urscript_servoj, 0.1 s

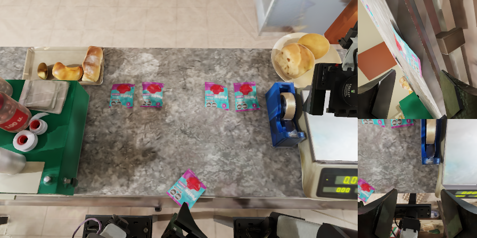R joints -12 86 112 -87 -6 -9, 280 -277 326, 49 0 -87, -2 -100 -2, 66. L joints -121 99 28 -25 -56 1, 49 36 19, 75 -37 -55, -41 39 -82, 68. Camera 60 40 800, 36 1 -93, 1 -100 -1
servoj([-0.2088, 1.5039, 1.9488, -1.5151, -0.1041, -0.1526]) # right
rq_move(60) # right
servoj([-2.1057, 1.7340, 0.4817, -0.4387, -0.9825, 0.0260]) # left
rq_move(56) # left

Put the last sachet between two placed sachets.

servoj([-1.9986, 1.7587, 0.4491, -0.1930, -0.9926, 0.2323]) # left
rq_move(53) # left
